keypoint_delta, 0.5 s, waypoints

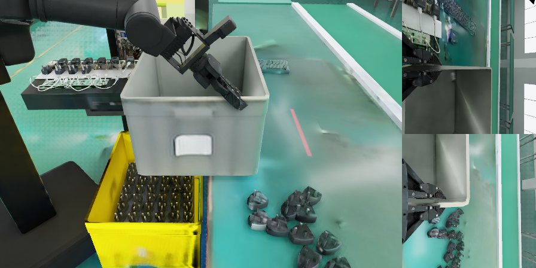R 111 393 670, 71 71 -2, -3 0 -100, 12. L -141 381 1180, 86 52 -3, -3 0 -100, 12. Camera 687, 0 59 81, 100 0 0

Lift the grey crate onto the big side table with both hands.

R513516501499501488500501513 L513514501502498512501498488
